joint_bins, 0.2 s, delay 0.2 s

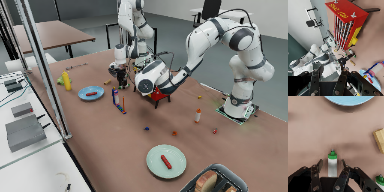R joints 24 20 7 -136 -11 157 47, 421 -256 21, 0 -2 -100, -10 -100 2, 58. L joints -7 33 -17 -94 -63 96 -118, 485 73 280, -52 -80 -30, 50 0 -87, 48. Camera 1126 908 806, -53 -65 -55, -78 63 0

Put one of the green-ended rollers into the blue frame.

128 128 128 128 129 128 127 163 128 128 128 128 128 128 128 145
